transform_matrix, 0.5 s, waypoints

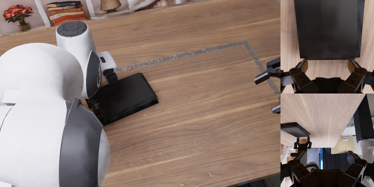R 427 -364 205, 1 87 -49, -100 1 0, 85. L 633 56 29, 1 -2 -100, -98 -18 0, 85. Camera 48 68 888, 56 -16 -81, -27 -96 0
right matrix: -0.002 -1.000 0.006 0.427 -0.492 0.006 0.870 -0.364 -0.870 -0.001 -0.492 0.205; gripper: 0.085
left matrix: 0.175 -0.984 0.009 0.633 -0.984 -0.176 -0.025 0.056 0.026 -0.005 -1.000 0.029; gripper: 0.085

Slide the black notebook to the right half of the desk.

right matrix: -0.002 -1.000 0.004 0.425 -0.499 0.004 0.867 -0.362 -0.867 0.000 -0.499 0.207
left matrix: -0.084 -0.996 -0.005 0.675 -0.995 0.085 -0.048 -0.001 0.048 0.001 -0.999 0.021
